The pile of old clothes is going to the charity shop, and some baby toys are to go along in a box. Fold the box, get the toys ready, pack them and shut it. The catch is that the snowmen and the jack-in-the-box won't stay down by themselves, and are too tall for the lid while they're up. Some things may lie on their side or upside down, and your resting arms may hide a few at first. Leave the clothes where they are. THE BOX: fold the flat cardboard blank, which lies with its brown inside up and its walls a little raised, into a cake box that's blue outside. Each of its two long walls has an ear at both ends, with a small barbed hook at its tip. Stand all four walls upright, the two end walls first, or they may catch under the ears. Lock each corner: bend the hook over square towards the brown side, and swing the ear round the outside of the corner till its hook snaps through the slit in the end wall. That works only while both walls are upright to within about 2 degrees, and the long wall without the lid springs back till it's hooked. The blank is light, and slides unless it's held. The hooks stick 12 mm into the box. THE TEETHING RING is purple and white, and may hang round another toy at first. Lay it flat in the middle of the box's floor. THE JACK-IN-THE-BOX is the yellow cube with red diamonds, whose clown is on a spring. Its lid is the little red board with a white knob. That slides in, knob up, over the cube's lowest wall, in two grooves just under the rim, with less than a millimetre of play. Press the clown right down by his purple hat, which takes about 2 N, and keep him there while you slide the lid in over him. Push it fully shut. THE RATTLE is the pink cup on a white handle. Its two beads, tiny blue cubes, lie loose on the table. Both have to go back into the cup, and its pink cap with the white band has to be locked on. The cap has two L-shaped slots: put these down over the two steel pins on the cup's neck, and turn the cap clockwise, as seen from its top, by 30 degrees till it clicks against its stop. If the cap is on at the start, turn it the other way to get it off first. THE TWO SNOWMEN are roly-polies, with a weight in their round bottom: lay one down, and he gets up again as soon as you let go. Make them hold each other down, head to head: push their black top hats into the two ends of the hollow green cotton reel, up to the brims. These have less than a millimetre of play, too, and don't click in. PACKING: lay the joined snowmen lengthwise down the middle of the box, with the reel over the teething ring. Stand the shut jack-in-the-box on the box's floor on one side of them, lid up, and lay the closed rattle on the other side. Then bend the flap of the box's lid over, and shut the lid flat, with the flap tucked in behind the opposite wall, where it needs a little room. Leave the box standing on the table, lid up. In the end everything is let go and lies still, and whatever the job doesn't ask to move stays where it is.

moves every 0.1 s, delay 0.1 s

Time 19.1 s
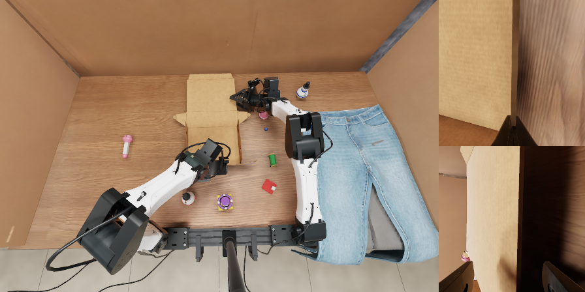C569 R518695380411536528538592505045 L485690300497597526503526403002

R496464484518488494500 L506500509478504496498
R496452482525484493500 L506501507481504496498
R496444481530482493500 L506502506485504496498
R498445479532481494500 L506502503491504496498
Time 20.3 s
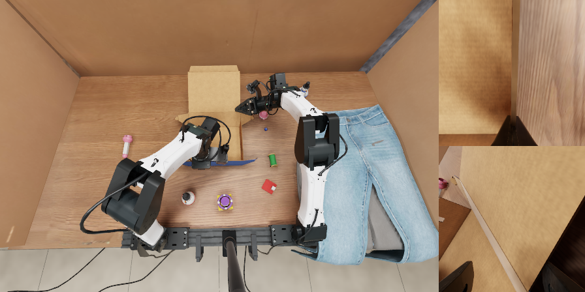C569 R523683360414550509544564564046 L486690303500600500500500400002

R492461477522485505500
R492463475519486505500
R492463477516488505500
R491463479515488506500
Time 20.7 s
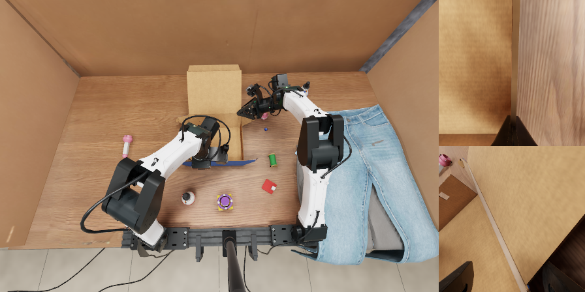C569 R524682356415552507538552577046 L486691303501600499500499400002

R491464479514489506500
R491464479514489507500
R491464479513490507500
R490464479512490507500
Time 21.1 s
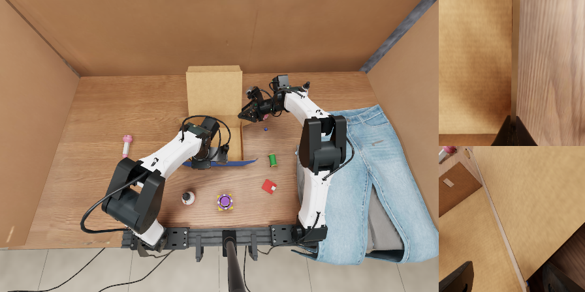C569 R525681354415553506533543584046 L486691303501600499500499400002

R490465478512490507500
R490465480510491507500
R490466483507493507500
R489467486505495508500
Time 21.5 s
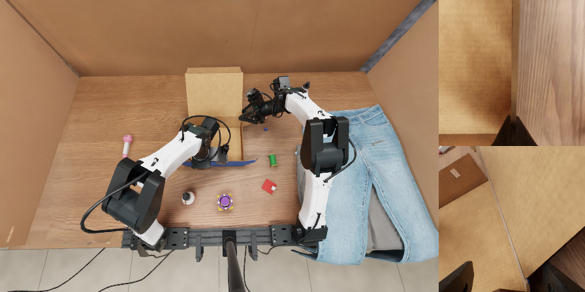C569 R525680351416553505529538588046 L486691303501600499500499400002

R489467487505495508500
R489467487504496508500
R489467487504496508500
R489468489503496508500
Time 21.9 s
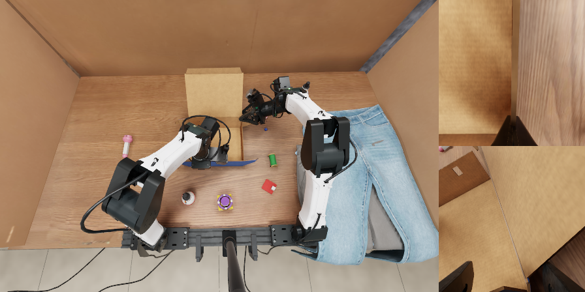C569 R525679350416553505528537589046 L486690303501600499500499400002

R489472492503496508500
R489478495503497507500
R491485496502497506500 L499501498
R493490496500498505500 L498502497
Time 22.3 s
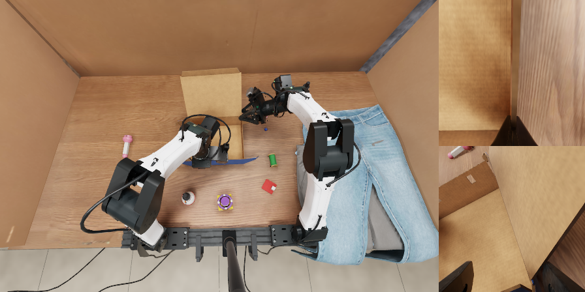C569 R524674348413550505525536590046 L487690304501600500501500400002

R495493498500499503500 L499502497
R496496499 L499502497
R497498499 L499503497
L499503497
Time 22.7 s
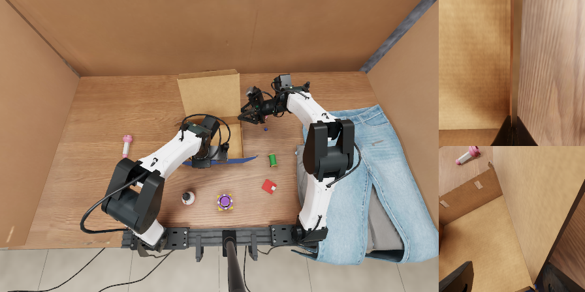C569 R522672348412547503523536590046 L486690304501600500502500400003

R501503501 L499503496
R503506502 L500503496
R503506502 L500503496
R503506502 L499503496
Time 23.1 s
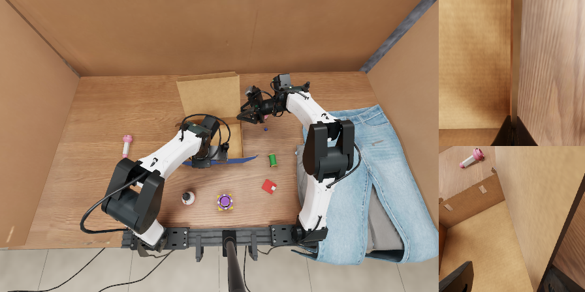C569 R522671347411546503522536591046 L486690304501600500502500400003

R503506502 L499503497
R503506502 L499503496
R503506502 L500503496
R501505504502497498500 L499503496
R499505505504494498500 L499503496
R497504508506493498500 L500503496
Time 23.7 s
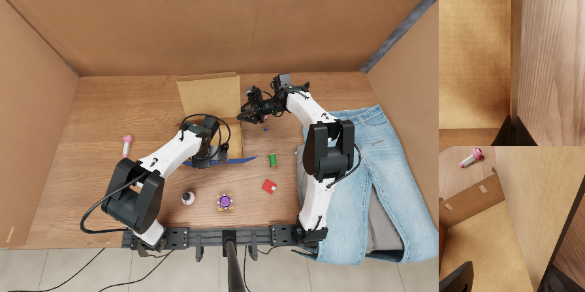C569 R522670347412548502522536591046 L486690304501600500501500400003

R495506509507492500500 L499503496
R496509508506493500500 L499503496
R498512507504495500500 L499503496
R501515506502497499500 L499503496
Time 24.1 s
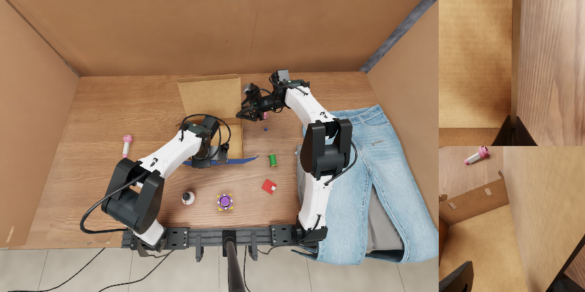C569 R520667348411546499515530594046 L486690304501600500500500400002

R503517506 L499503496
R504518506 L499503496
R504518506 L499503496
R505518506499501497500 L499503497
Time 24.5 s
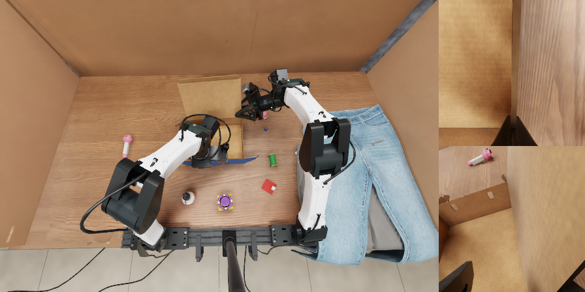C569 R519668349411545498512529595046 L486690304501600500500500400002

R505516504498501497500 L499503497
R506510503499502497500 L499503497
R505506504500502497500 L499503497
R505503503500502497500 L499503496
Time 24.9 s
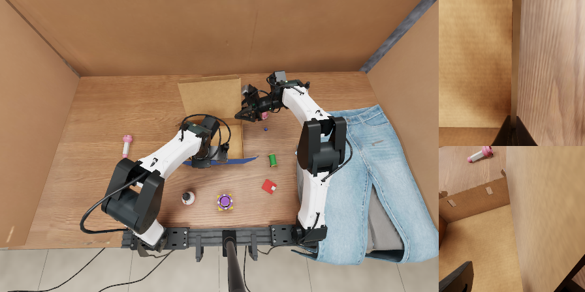C569 R519671349411546497512530594046 L486690304501600500500500400002

R504503502 L499503497
R502501501 L499503497
R501501501 L499503497
L499503496
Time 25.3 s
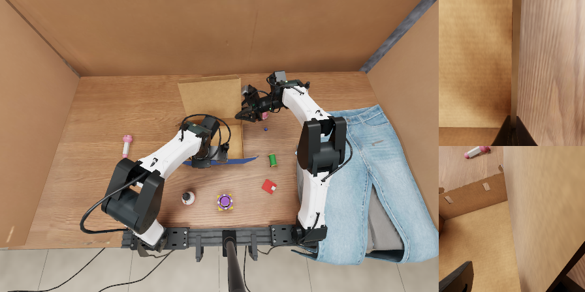C569 R520672349412548497513530595046 L486690304501600500500500400002

L499503496
L499503496
L499503497
L499503497
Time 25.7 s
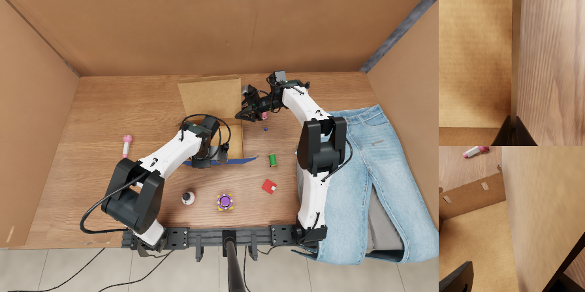C569 R520672349412548498514530594046 L486690304501600500500500400002

R504499506497501500500 L499503497499500501507
R506499513495502500500 L499503497
R507499515496502501500 L498503497
R511500512497502501500 L498503497
